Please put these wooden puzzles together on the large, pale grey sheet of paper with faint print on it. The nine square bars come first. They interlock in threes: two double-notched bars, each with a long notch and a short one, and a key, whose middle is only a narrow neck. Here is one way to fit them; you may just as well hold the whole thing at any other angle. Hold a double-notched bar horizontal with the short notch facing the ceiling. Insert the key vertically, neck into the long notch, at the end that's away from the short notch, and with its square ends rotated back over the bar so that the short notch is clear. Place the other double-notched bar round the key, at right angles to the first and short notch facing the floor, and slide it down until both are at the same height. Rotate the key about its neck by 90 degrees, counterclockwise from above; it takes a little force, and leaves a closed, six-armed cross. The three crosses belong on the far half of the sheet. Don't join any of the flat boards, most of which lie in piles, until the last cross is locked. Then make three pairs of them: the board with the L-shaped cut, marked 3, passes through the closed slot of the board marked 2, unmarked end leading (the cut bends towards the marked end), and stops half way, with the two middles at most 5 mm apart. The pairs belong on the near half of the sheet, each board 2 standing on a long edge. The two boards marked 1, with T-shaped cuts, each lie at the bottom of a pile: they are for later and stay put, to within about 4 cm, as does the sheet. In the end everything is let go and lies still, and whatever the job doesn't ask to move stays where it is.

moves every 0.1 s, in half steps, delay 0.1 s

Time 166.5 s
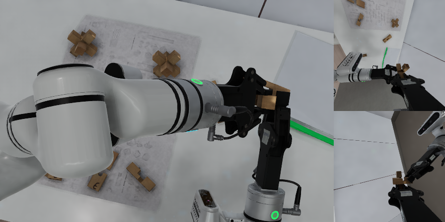C573 R540654305510458590505410457019e566659203 L534648299565571526511458590019e448632282

R492500501500484490490e527486491
R492500501500484490490e523488490
R494502501501484492490
R494502501501484492490
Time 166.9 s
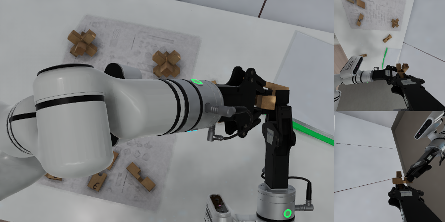C573 R539653306499457590505410457019e571657202 L534649299565571525511458590019e448632282

R492502501500484490490
R492504499500484490490
R491506497500484490490e520486497
R497500494489488496490e530478473
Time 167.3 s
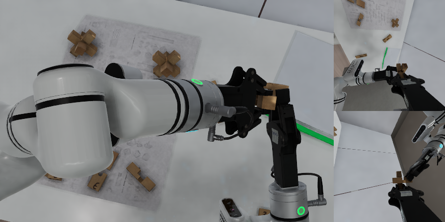C573 R539653306487456589505410457019e577653203 L534649299565571525511458590019e448632282

R503492493480494501490
R500498490484496503490
R496508489492498501490
R494518491
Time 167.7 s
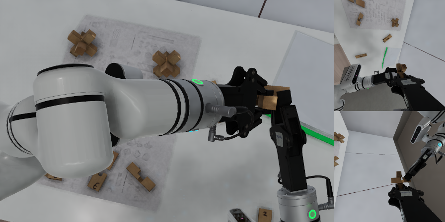C573 R539653305484465592507406466019e581649198 L534648299566571525511458590019e448632282

R497518492502500498490
R497518494509502494490
R498520498511502494490e467528508
R497510496510502498490e470524505
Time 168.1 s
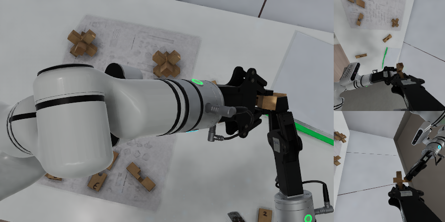C573 R539656303483462591505408462019e579651198 L534649299565571525511458590019e448632282

R499504496510502500490
R499504496
R498504500
hold
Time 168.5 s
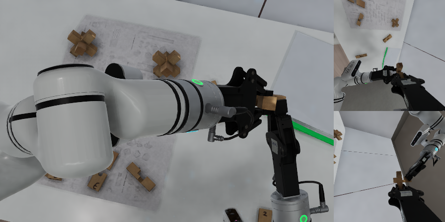C573 R539656303485457589505410457019e575654200 L534648299565571525511458590019e448632282

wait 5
R498502500498500500514
R500502500498500500513
R500502498500500500511
R504498497
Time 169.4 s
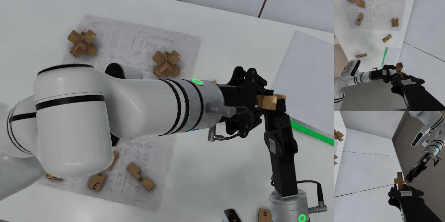C573 R538657303484457589505410458030e575654200 L534648299566571525511458590019e448632282

hold
hold
hold
R504504487
R505510473
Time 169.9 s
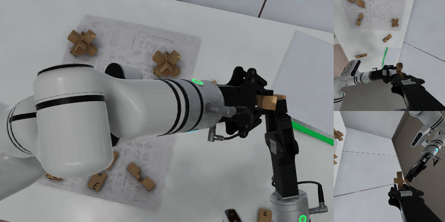C573 R538657302484457589505410457031e575654199 L534648299565571525511458590019e448632282

R501534471489498506500
R498552476478498512500
R489556486471496517509
R483556495469496520509
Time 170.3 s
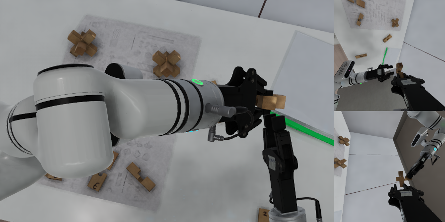C573 R538664298486465593511406466032e575654194 L534648299565571525511458590019e448632282

R480554499469496522506e491500459
R478554500469496522500e489500457
R484552501469500520500
R480550499469498520500
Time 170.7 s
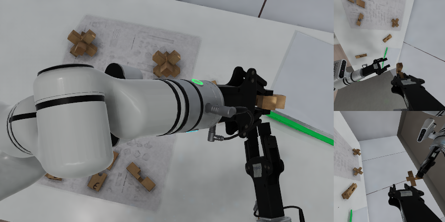C573 R534676297487485598526404489039e574653187 L534648299565571525511458590019e448632282

R475550496469496522500
R473550495469496522500
R470550493469496520500
R470548493469496520500e485500474
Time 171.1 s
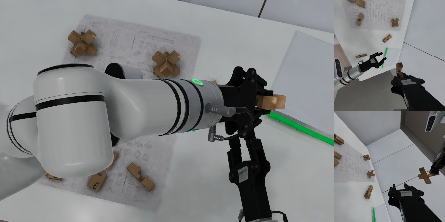C573 R529687297485506599540409511039e574653183 L534648299565571525511458590019e448632282

R470546493469498520500e481502473
R470544493469498522500
R464540490472498523500
R465540488471498521500
